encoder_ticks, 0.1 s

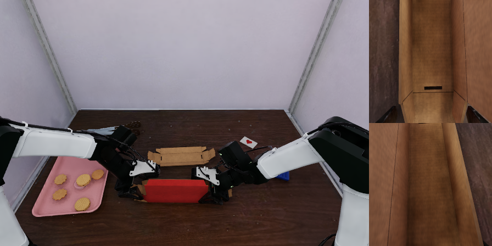R joints 43 108 49 6 -31 -34, 242 -63 14, 3 71 -70, 100 -5 -1, 63. L joints -35 101 57 -30 25 53, 248 142 38, -3 -49 -87, -100 3 2, 77. Camera -161 -2 665, 77 0 -64, 0 -100 0
2535,3278,2602,2114,1700,1657,63,1655,3192,2695,1710,2331,2649,77

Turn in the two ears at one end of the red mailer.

2538,3276,2600,2111,1715,1656,59,1656,3191,2697,1721,2334,2649,78
